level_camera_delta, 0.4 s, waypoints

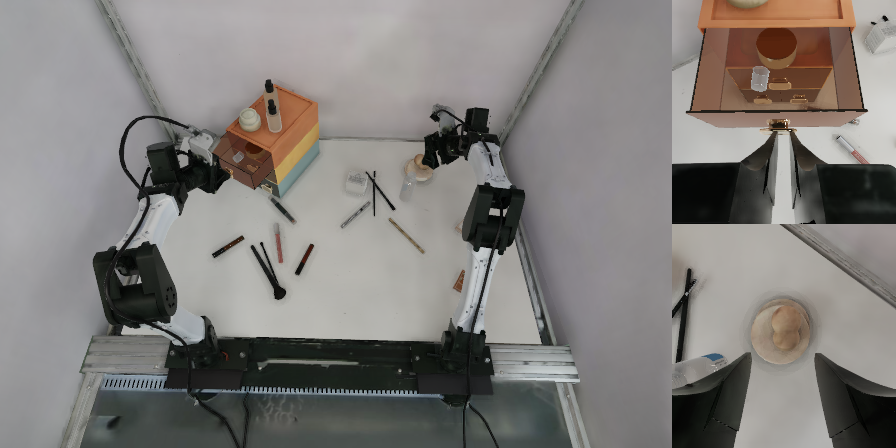R 313 878 783, -44 65 62, 82 0 58, 62. L -290 788 633, 49 41 77, 85 -1 -53, 10. Camera 989, 1 86 52, 100 -1 0

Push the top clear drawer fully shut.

R500501499500500500500 L523505553501497501499
